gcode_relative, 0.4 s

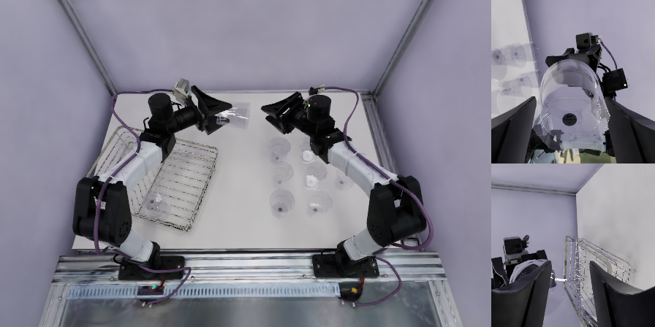R 416 -67 271, 76 60 -25, -5 -33 -94, 44. L 387 64 305, 53 -84 -7, -11 -16 98, 73. Camera -177 5 960, 51 0 -86, -1 -100 -1

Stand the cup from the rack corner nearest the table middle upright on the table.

T1 G91 G1 X-6.0 Y-3.9 Z15.2 A7.3 B1.9 C1.0 S44.4
T2 G91 G1 X25.1 Y-12.1 Z-47.6 A-0.1 B7.3 C-0.4 S31.7
